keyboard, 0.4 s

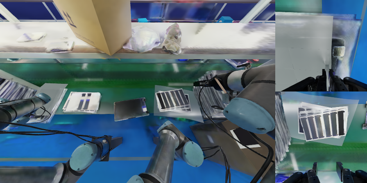R 368 378 255, 2 86 51, -100 3 -3, 45. L -920 693 146, -42 91 0, 0 0 -100, 9. Camera 767, 0 88 47, 100 -1 0

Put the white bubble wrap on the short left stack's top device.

R> x1 L> f7 s29 x9
